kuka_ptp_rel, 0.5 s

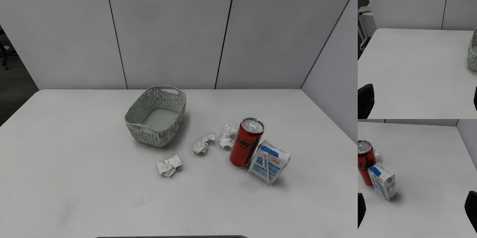R joints 1 0 -26 -4 59 -3, 116 -318 248, 88 -3 -48, 0 -100 7, 100. L joints 4 -1 -30 0 60 0, 111 311 279, 89 5 -45, 6 -100 0, 100. Camera 20 -9 441, 74 0 -68, 0 -100 1

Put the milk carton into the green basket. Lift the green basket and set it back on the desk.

R: PTP_REL {A1 -1.36, A2 7.34, A3 -0.66, A4 4.40, A5 -1.05, A6 -8.76}
R: GRIP(95.2)
L: PTP_REL {A1 -2.01, A2 19.81, A3 -6.97, A4 -2.27, A5 -6.90, A6 1.83}
L: GRIP(89.8)
